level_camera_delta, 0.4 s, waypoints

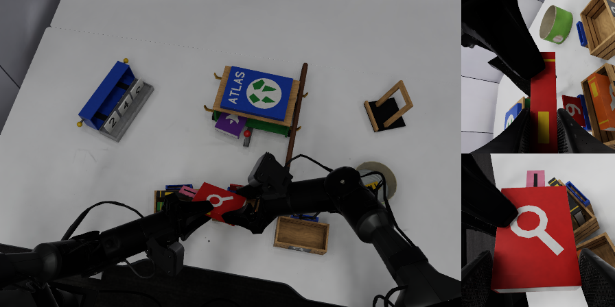R 11 770 214, -81 58 6, 38 45 81, 62. L -49 774 202, 85 31 42, -12 90 -43, 20. Camera 944, 0 92 38, 100 0 0

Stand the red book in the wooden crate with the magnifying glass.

R500500500500500500520 L500500500500500500480
